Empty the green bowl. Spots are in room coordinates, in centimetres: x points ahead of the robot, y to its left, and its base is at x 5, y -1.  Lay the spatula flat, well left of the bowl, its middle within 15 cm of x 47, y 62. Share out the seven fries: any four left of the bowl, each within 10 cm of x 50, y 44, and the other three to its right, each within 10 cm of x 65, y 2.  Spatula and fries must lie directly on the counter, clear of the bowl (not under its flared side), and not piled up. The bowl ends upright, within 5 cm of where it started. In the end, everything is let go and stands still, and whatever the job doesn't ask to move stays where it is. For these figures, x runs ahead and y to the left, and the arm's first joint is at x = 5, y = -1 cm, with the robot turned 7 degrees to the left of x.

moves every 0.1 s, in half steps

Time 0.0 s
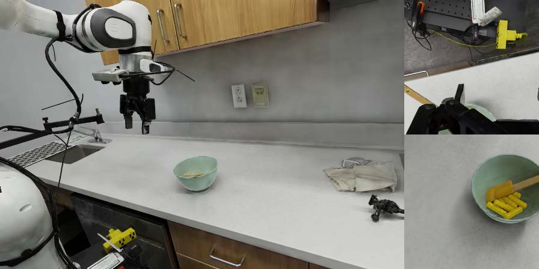C520 R441557415478597489426490567087e380477331

R505506503497516497500
R512514507496532493500
R519520510493544489500
R522524513493552487500
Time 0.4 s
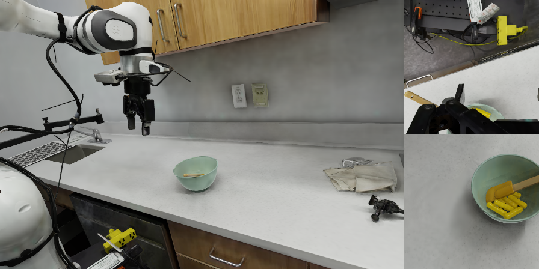C520 R442558416479597490435493576087e380476331

R524526512493554487493
R524524514492556486493
R522524515492556486493
R522524515492558486500
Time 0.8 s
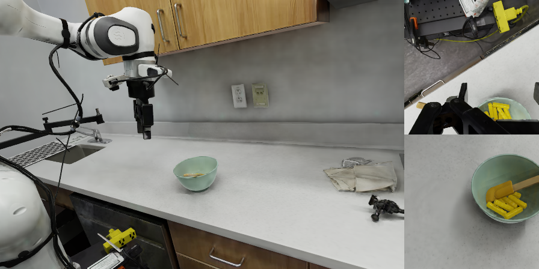C520 R445561417482598491457500590080e379476334

R522524515493558487500
R524524512493558487500
R524524514493558487500
R524524514492558486500
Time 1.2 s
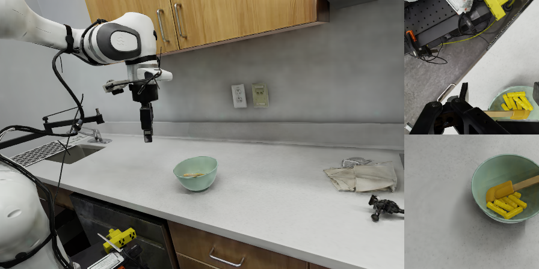C520 R448565419486599491484506598079e379476336

R524524514492556486493
R524524514492556486493
R526522512492556486493
R528522511490556486500
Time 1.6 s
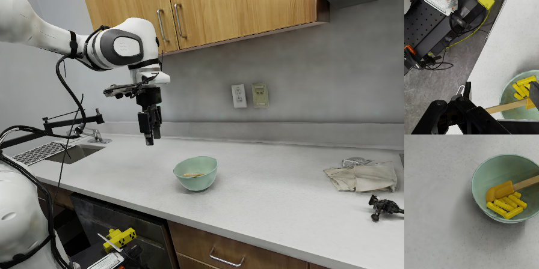C520 R451568421489599491511510599071e379476339

R530522511490556486500
R530522511490556486500
R532522510490556484500
R532520512490556484500
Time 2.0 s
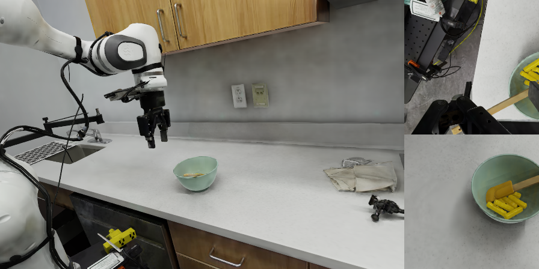C520 R454571422492599490538513592070e380476342

R532520512490556484494
R533518514490556484494
R535518516490556486493
R536518520490556486500
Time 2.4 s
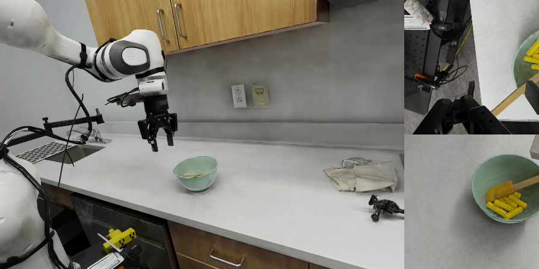C520 R457575423495599487562513577063e382475346

R541520522490556486494
R546524527490556486500
R549526529490554486494
R551528530491554488500
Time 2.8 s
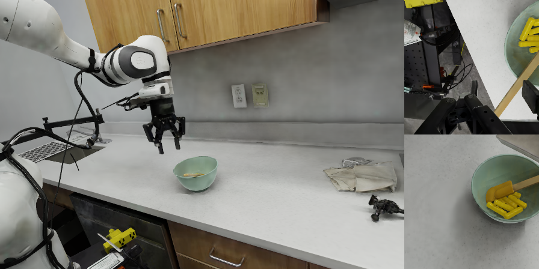C520 R461579425498599483581512557056e387475350

R552528532493556487493
R552528534493556487500
R552528534493556487494
R550528534493554487500
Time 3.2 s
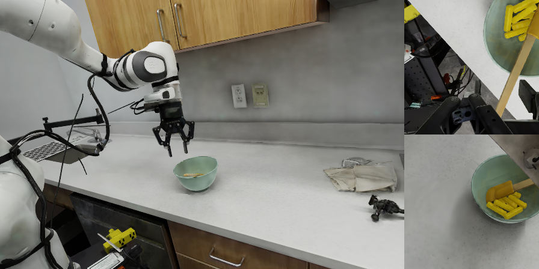C520 R466583427498598480593509536049e395475354

R539518529494540491500
R537516530496536491500
R536512528496534491500
R535512524496534491500
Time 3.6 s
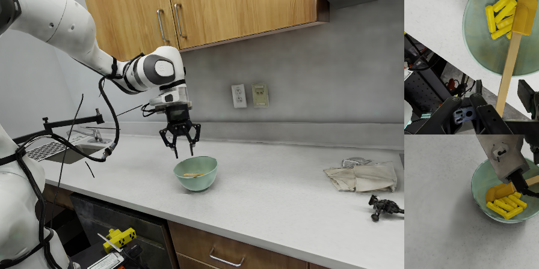C520 R471587430499597477599505514047e403476358

R528508522497526495500
R525506518497522495492
R523504519497522495492
R523504517497522495495
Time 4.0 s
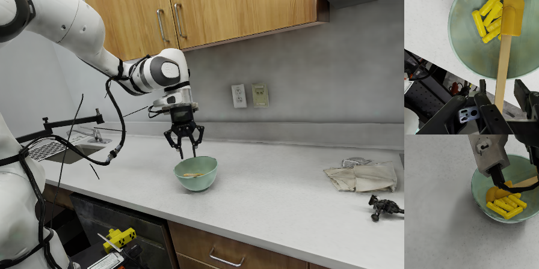C520 R474589431498597476600503503039e408477359

R523504517497522495500
R522504515495522495500
R520502513495518497500
R515500511496512499500
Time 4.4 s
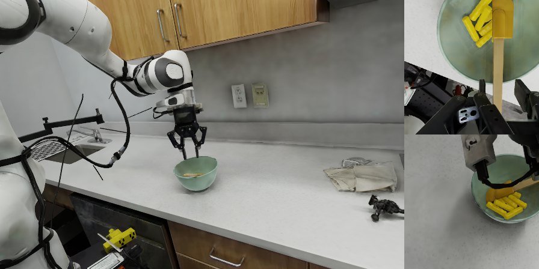C520 R476590432498597475600500495040e411477361

R510496508498508499500
R510492506
R507490504
R507490504
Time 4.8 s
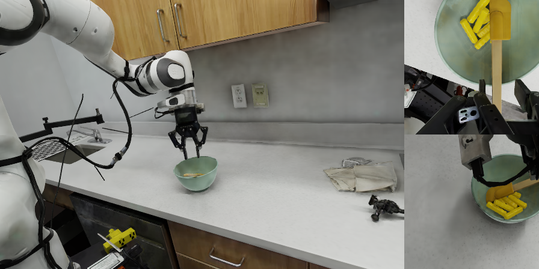C520 R476590433498597475600500493040e412478361

R505492503
R504496501
hold
hold
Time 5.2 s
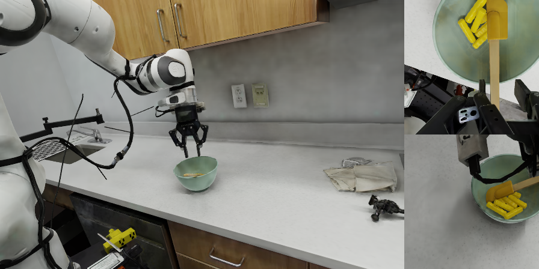C520 R477589433498597474600500492040e413478361

hold
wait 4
R500524500
R502548501
R504568499500498500500
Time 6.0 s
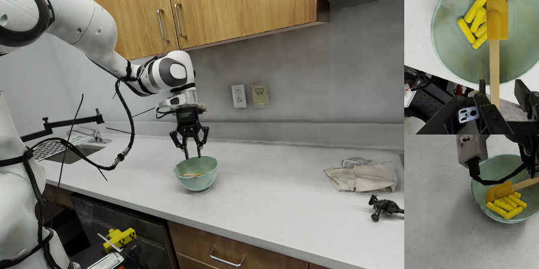C520 R477591433498596473600500492040e414479362

R504576499
R501570498
R501560496
R500546494
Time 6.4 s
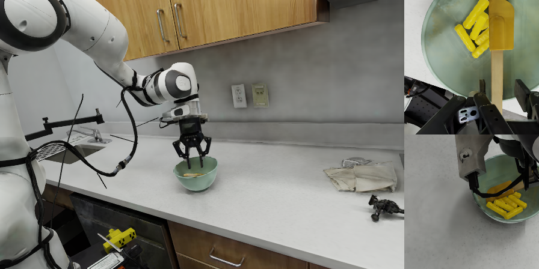C520 R478600433497596473600501492040e419480364

R500538492
R499532490
R500526492
R500526492
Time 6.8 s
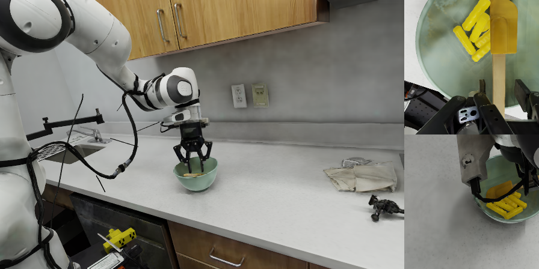C520 R478604432497596473600501492040e421481364

R500526492
R500528492
R500526492
R500520494
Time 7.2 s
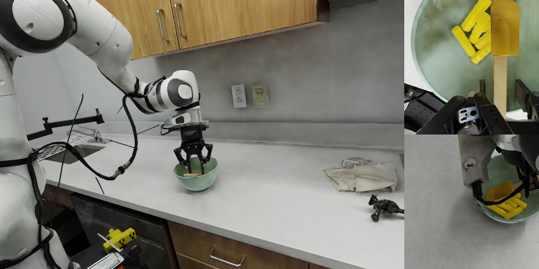C520 R478606432497596473600501492040e421481364

R500516494
R501512496
R501510496
R501510496
R501510496
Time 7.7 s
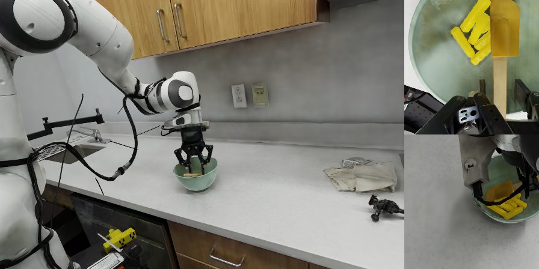C520 R478607432497596473600501492040e422481364

R499508496
R497504497
R498498499
R498496499
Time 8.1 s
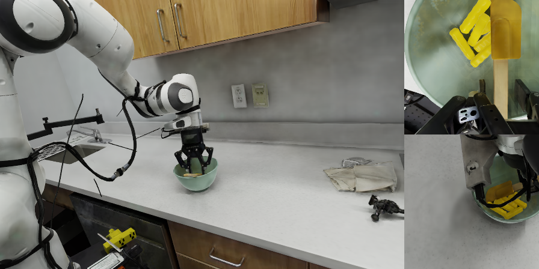C520 R478609431497597474600501492040e422481364

R499492498
R499492496
R499494496
R499496498
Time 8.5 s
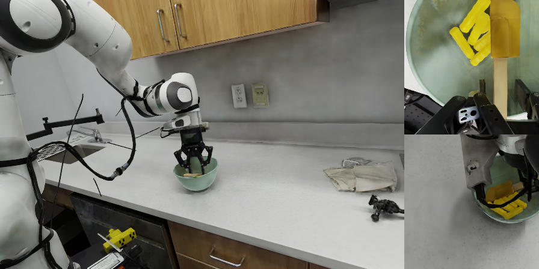C520 R478608431498597474600500493040e421481364

R499500498
hold
hold
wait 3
R499502502501500502460
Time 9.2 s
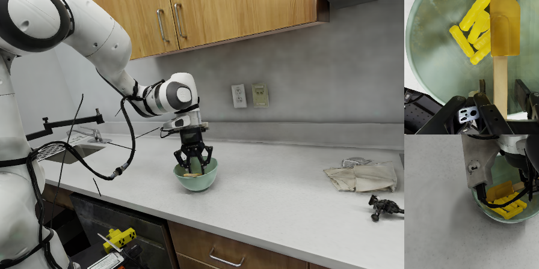C520 R478608431499597474600499492038e420481364

R499502502501500502460
R500484500507500502463
R499468496515500500472
R499460498525500500482
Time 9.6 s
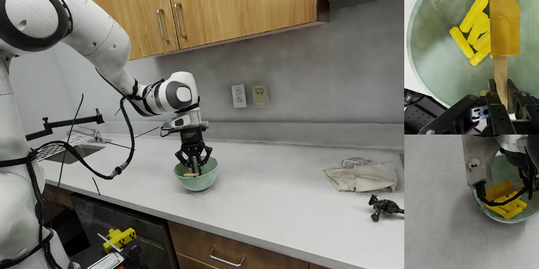C520 R478607432498597477600500491017e419480363

R499456496533498500483
R498458492539496498483
R497464490543496497483
R496468491546496494490
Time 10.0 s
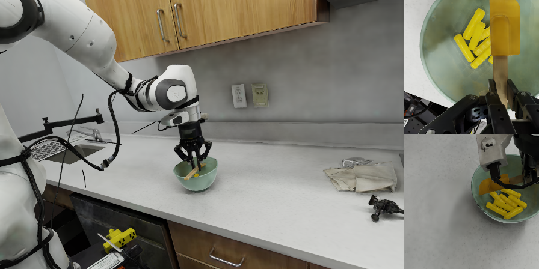C520 R478602433498600496600501491017e410477359

R496470493546496494490
R496470493546496494490
R498470494546496492490
R497478495531496494490
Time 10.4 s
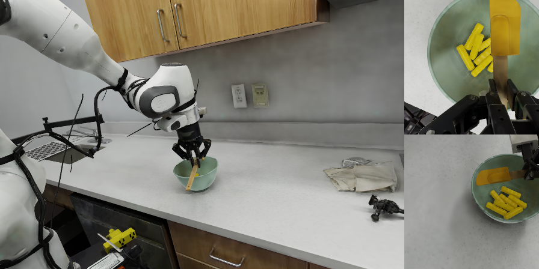C520 R478599434500599517600502491017e401475355

R495484495517496495490
R493490498508496498490
R493494504506496498490
R495496505506496498490
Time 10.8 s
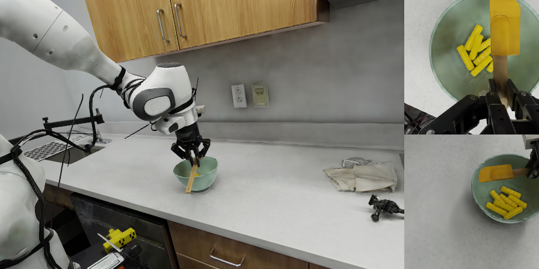C520 R478597433502597523600501491017e398475353

R497498503
R496498501
hold
hold
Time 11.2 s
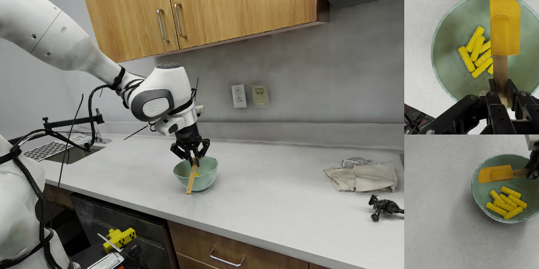C520 R478597433502597525600500493017e397475353

hold
hold
hold
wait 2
R487500528500492500490
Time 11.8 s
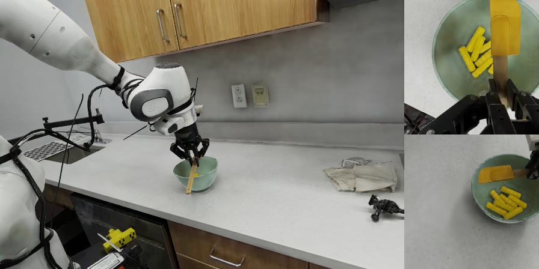C520 R477597433502597525600500493017e397475353

R473500555500484500490
R472500559498484501490
R468500576498480501490
R469502587499478502490
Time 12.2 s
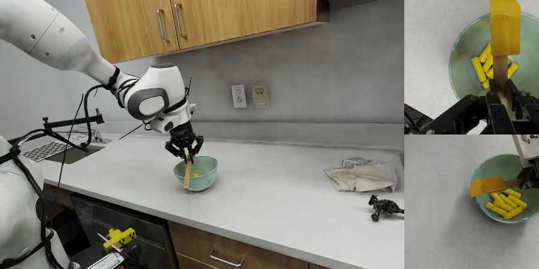C520 R472596440501597526600499501017e397475354

R469504595499474502490
R466508600497472503490
R466510602497472503490
R467510604497472503490
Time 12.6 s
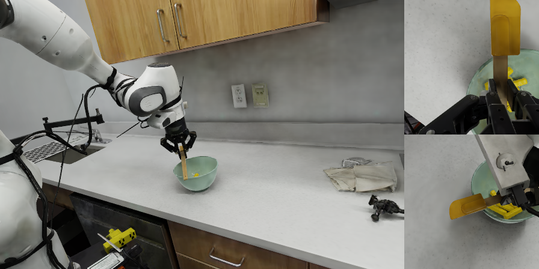C520 R465595452498597526599498515017e400475357

R467510604497472503490
R465508604497472505490
R465508604497472505490
R465508604495474505490
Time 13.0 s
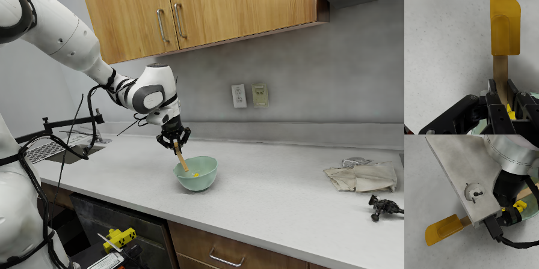C520 R458596465495596526596497529017e406477361

R465508604495474505490
R463508605495474505490
R463510605495476505490
R463512605493476506490
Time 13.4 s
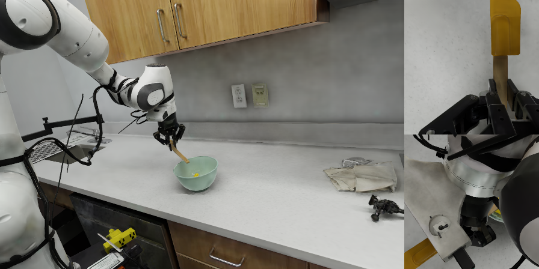C520 R451596478491596525590497543017e412479367

R463514603493476504490
R463520603493474504490
R463524603495470503490
R468526593495472503490
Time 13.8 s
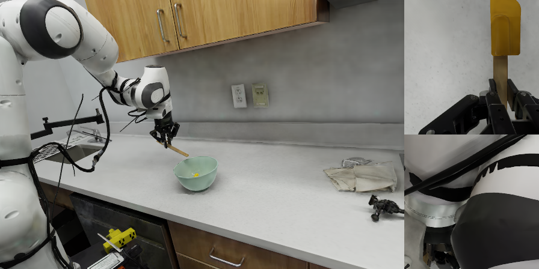C520 R445597490488597523584497555017e417483373

R470530592495470503490
R470534592495466503490
R475532585495466503490
R474536589495464503490
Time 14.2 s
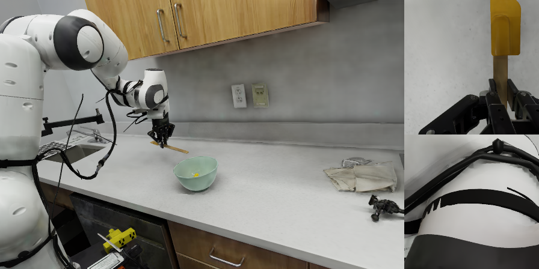C520 R436600502483597519572498569017e423490383

R474538591497464503490
R479536586496466501490
R478538588496466501490
R478540590496464501490
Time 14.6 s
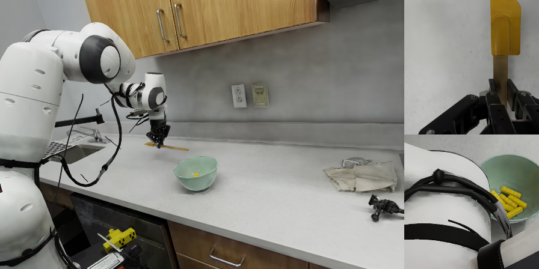C520 R429604513479597516559499581017e426498392

R483538585496466499490
R486550582496470499490
R491558577496476499490
R497560569496480499490
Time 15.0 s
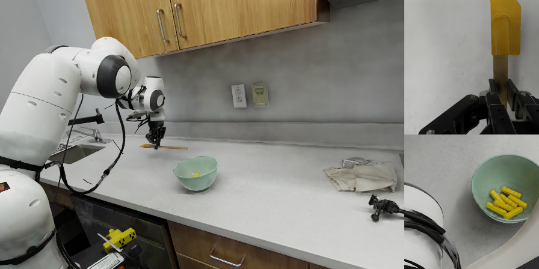C520 R422609522477596513545499589017e427507401

R508550554496486499490
R518550537495494497490
R527548524
R530546513
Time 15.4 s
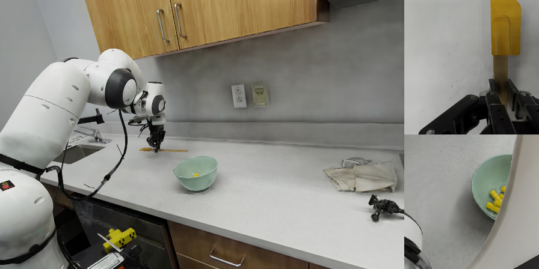C520 R420615527476596511541500591017e427514406

R529542509
R527538509
R527528509
R526528512
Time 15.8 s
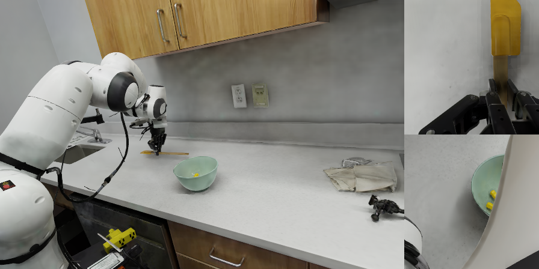C520 R421619527475596510541501591017e427516407

R526528512
R526532512
R526532512
R526528512501502496521
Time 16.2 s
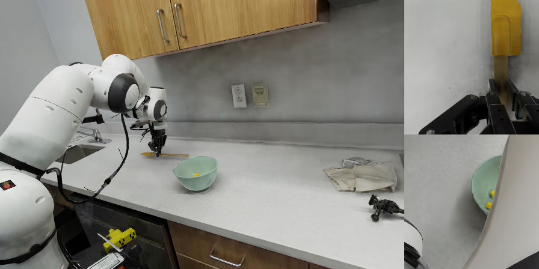C520 R421621527475596510541501591017e427517408

R526522512501502496521
R528518511501502496521
R527516509499502496513
R527516509
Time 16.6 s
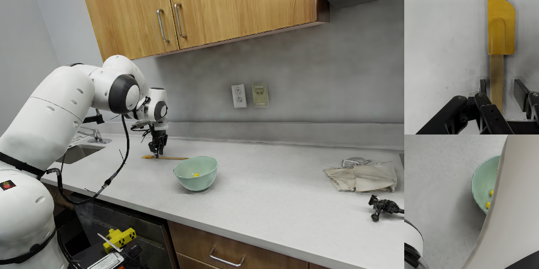C520 R422622527476597510541500591038e428518408

R523514509
R514512507
R507506502
hold
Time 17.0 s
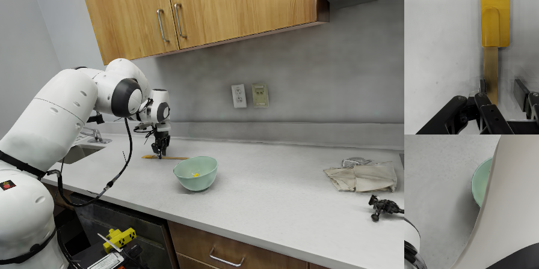C520 R424624529477597511541500591038e428520409

R497496497
R495494497
R495494497
R495496497
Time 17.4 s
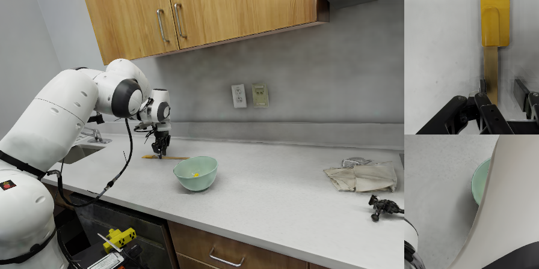C520 R425624529477597510541500591038e428521409

R495498497
R497498497
R499498496
R499498496
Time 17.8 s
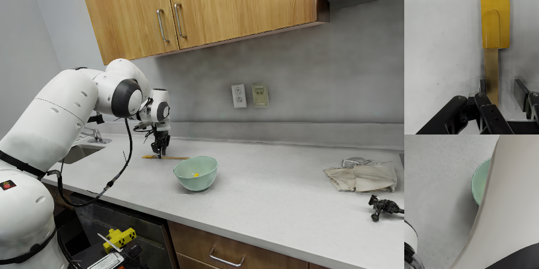C520 R424623529477597510542501591038e428521409

R501498496
R501498496
R501498496
R501498496
R501498496
R501498496
R501498496
R501498496
R501498496
R501500496
R501500496
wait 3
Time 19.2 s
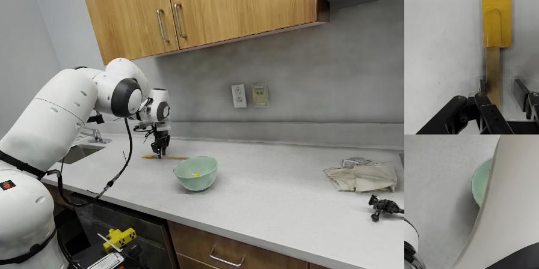C520 R424623528477597510542501591038e428520409

hold
hold
hold
R499472502502496499500
R500442500503492497500
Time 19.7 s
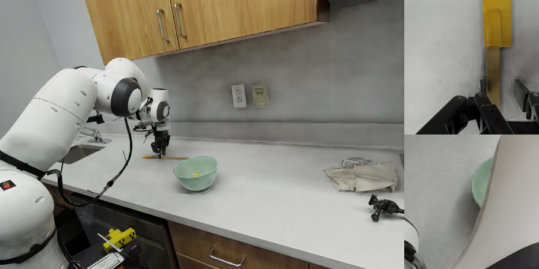C520 R424623528477597510542501591038e428520409

R509416485507478494500
R517400469510464491500
R532416442512456489484
R544438422513452486484
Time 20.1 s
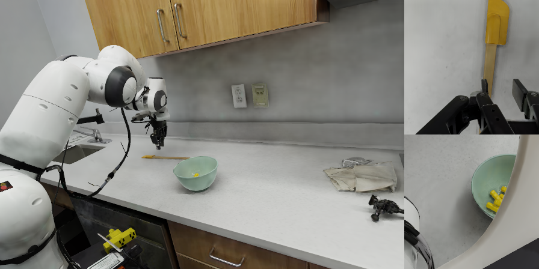C520 R427609526480597512528494596030e428511403

R541466425510460489487
R542482423512462489500
R540488423513460488500
R531492436512464491500
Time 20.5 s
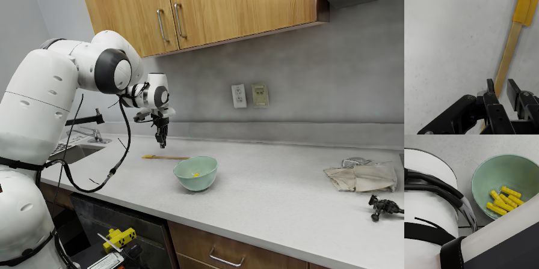C520 R433606514483598512511490599022e430502394

R534488431514462490500
R538482430516460490500
R532482442514466492500
R537478435514464492500
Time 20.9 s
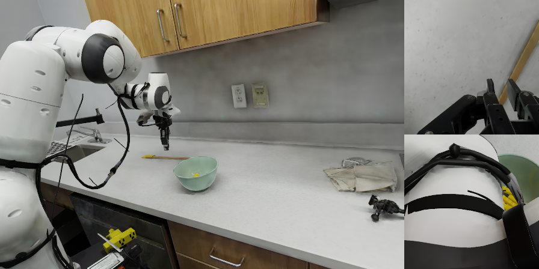C520 R440605504486598514493485599022e430495386

R536476433516462492500
R529476445515466494500
R532474440516464492500
R535472437518462491500
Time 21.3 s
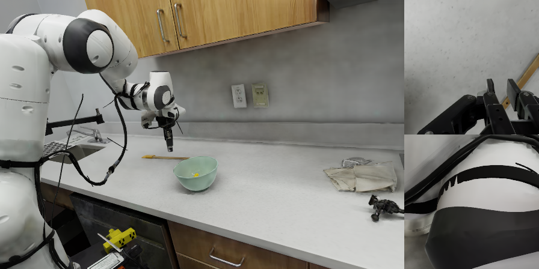C520 R445603495487598515478482596022e429490379

R528474449517466494500
R535472443516464492500
R538470440518462491500
R533472452516466492500
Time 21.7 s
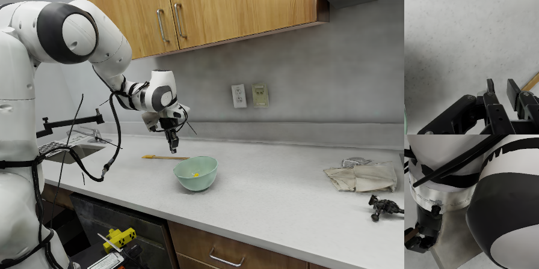C520 R451602484487597519460478589022e425485371

R538470447518464489500
R541470444518462489500
R534470456518466489500
R541472450518466489500
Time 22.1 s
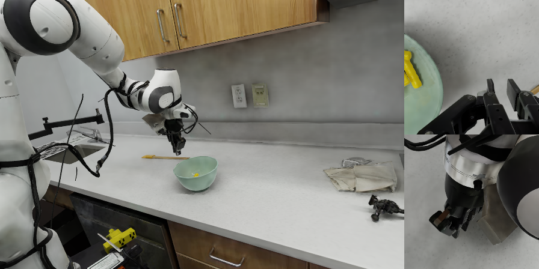C520 R457600473487597521445475580022e420481365

R542474446517464487500
R539476453517466487500
R545478449517466487500
R548480446519464487500
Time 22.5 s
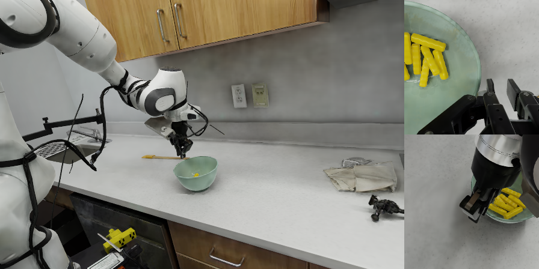C520 R462600463487596524433474569022e414478362

R545480451519466487500
R549482448519464485500
R547482451517464485500
R545480457517466485500
